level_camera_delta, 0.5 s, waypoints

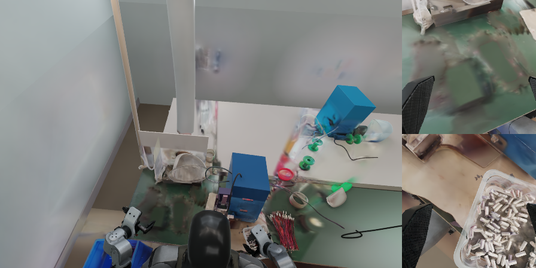R 249 945 216, -34 80 49, 83 1 55, 81. L -213 858 283, 42 59 69, 87 -5 -49, 82. Camera 1047, 2 75 66, 100 -3 0

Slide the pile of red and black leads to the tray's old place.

R559510510490480488501
